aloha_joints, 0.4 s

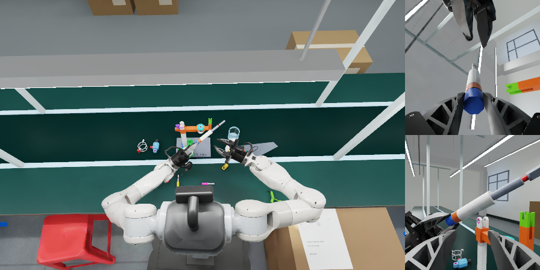R joints -55 -19 23 -102 69 -36 31, 419 -108 312, 45 88 17, 89 -46 2, 40. L joints 63 -49 -26 -86 70 9 54, 429 1 314, 44 -75 50, 65 -12 -75, 21. Camera -152 -30 1395, 50 0 -86, -2 -100 -1
[1.099, -0.860, -0.459, -1.506, 1.221, 0.163, 0.946, 0.25, -0.969, -0.340, 0.403, -1.774, 1.206, -0.620, 0.541, 0.49]

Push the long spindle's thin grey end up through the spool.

[1.099, -0.862, -0.458, -1.506, 1.224, 0.163, 0.947, 0.00, -1.056, -0.350, 0.396, -1.888, 1.569, -0.580, 0.511, 0.50]
